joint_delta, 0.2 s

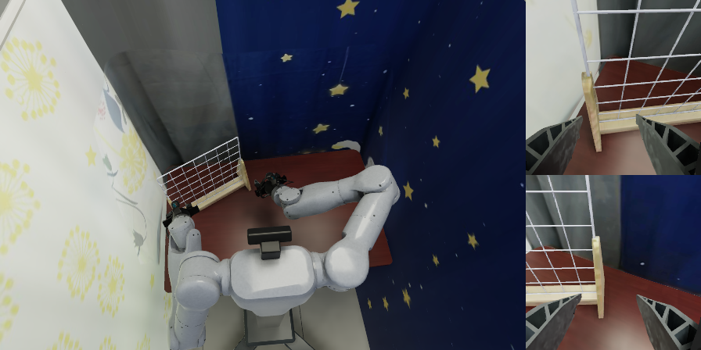R joints 5 -52 -40 -118 102 -15 -46, 466 -8 209, 77 38 -52, 44 -90 -1, 54. L joints 116 -74 -105 -140 -61 59 52, 350 334 202, 68 27 -68, 39 -92 3, 52. Camera -194 33 1385, 50 -3 -87, -8 -100 -1

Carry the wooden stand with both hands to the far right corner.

R479450520553510503512499 L474524494505407506593498
